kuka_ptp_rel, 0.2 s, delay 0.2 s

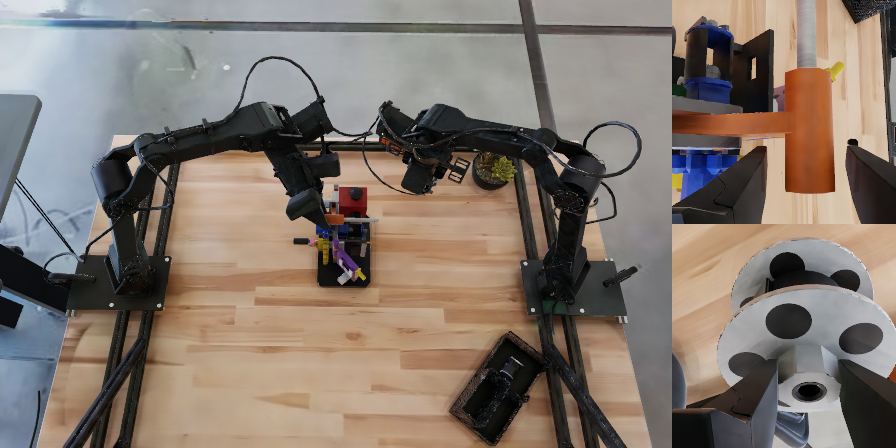R joints -34 111 86 -61 22 -98, 268 -187 102, 34 -17 -93, 46 89 0, 24. L joints 28 108 94 -60 47 11, 79 43 198, -56 -50 -66, -77 1 64, 31. Camera -300 14 1030, 41 1 -91, 1 -100 0

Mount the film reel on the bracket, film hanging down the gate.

R: PTP_REL {A1 0.00, A2 0.12, A3 0.09, A4 -0.07, A5 0.00, A6 -0.06}
R: GRIP(0.0)
L: GRIP(28.1)
